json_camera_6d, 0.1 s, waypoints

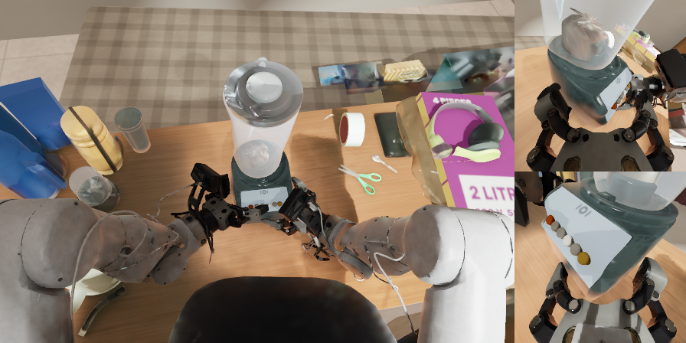R 46 68 881, -77 -43 48, 58 -78 23, 120. L -19 49 825, 73 -49 48, 68 41 -61, 120. Camera 869, 4 -45 -89
{"right": {"position": [0.046, 0.068, 0.881], "rotation": [-0.278, -0.453, -0.847, 0.579, -0.782, 0.229], "gripper": 0.120}, "left": {"position": [-0.019, 0.049, 0.825], "rotation": [-0.100, -0.769, -0.632, 0.678, 0.412, -0.609], "gripper": 0.120}}

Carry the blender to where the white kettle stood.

{"right": {"position": [0.043, 0.139, 0.836], "rotation": [-0.267, -0.438, -0.858, 0.546, -0.803, 0.240], "gripper": 0.120}, "left": {"position": [0.011, 0.119, 0.774], "rotation": [-0.110, -0.767, -0.633, 0.643, 0.430, -0.633], "gripper": 0.120}}
